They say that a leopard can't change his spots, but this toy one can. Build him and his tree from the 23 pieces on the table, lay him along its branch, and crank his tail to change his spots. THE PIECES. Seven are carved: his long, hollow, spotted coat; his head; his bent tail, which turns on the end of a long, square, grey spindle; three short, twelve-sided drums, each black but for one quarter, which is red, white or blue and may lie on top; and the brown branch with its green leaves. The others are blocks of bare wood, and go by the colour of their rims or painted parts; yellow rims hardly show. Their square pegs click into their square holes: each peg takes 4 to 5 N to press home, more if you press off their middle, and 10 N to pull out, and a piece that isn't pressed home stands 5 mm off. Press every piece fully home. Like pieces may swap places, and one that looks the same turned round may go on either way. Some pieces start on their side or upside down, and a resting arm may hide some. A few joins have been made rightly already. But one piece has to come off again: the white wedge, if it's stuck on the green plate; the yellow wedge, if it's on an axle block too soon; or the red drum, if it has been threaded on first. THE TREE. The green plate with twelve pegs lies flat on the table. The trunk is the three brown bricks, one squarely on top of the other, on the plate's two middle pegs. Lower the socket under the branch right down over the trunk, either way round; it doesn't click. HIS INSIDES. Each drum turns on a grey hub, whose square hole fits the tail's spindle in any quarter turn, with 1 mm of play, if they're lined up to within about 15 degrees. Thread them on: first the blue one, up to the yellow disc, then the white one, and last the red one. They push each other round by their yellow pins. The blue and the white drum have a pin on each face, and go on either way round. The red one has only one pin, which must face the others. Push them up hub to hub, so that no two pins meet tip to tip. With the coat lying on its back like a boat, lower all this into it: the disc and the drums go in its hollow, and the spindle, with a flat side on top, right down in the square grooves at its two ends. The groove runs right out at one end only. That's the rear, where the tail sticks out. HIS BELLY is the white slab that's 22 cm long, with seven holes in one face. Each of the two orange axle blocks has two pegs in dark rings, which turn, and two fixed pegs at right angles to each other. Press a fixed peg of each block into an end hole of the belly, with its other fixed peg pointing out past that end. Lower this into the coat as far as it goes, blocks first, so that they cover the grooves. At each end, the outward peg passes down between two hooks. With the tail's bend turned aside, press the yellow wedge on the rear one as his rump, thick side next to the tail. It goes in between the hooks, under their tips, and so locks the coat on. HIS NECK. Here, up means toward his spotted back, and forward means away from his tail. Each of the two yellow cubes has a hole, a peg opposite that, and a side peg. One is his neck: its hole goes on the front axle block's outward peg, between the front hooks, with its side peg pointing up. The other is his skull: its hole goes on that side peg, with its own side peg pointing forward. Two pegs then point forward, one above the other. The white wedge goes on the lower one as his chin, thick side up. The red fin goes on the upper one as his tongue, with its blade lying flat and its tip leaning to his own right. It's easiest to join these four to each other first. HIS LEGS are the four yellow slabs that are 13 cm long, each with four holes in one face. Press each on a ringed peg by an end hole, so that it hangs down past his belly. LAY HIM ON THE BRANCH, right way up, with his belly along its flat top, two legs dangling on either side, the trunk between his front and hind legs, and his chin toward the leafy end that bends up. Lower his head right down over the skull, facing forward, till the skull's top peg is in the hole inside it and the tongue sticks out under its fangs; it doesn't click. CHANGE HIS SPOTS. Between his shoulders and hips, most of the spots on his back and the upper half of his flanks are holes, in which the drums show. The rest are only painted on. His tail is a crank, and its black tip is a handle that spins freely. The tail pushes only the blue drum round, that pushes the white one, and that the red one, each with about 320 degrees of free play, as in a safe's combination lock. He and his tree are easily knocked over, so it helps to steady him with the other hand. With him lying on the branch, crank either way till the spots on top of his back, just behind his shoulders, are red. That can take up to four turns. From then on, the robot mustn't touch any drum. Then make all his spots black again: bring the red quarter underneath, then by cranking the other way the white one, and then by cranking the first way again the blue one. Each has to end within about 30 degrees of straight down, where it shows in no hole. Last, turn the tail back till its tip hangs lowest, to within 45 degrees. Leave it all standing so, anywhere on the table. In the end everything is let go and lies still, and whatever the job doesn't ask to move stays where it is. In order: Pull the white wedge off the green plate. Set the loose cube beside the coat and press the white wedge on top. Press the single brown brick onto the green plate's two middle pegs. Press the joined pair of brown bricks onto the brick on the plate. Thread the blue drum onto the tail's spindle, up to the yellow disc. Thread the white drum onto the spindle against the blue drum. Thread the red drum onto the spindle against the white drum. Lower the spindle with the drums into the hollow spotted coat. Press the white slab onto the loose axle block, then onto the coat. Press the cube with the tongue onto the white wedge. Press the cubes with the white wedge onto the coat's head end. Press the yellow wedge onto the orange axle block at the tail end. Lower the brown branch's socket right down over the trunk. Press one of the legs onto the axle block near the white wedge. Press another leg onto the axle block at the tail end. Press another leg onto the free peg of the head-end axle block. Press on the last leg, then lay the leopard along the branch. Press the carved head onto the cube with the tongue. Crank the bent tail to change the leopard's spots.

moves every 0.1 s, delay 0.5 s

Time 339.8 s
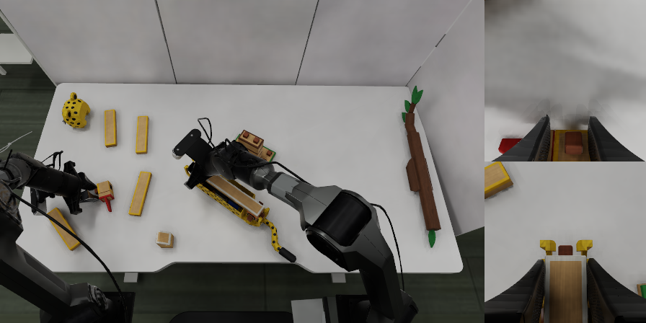C564 R471698340456585529559503581031 L400715327534593515465498594028

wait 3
R500501500500500500515 L500499502
R500501499500500500515 L500499504501499499500
R504487496500500500512 L501499504
R508474494 L500498505
R505464485501497501500 L500499504
R500460478502493501500 L499499503
R497466476502492501500 L499499503
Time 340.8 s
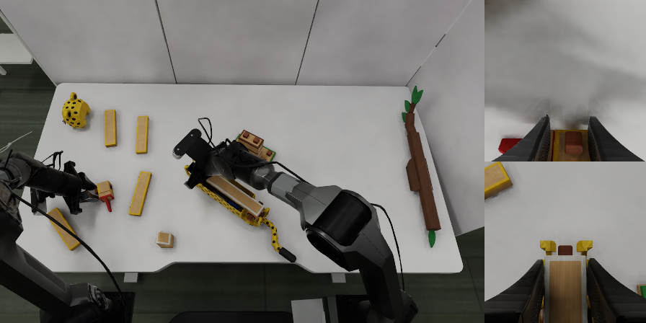C564 R471698340456585529559503581038 L400715327534593515465498594028

R490474469502488501500 L499499503
R484480462503485501500 L499499503
R481483460503484501500 L499499503
R481490457503483500507 L499499502
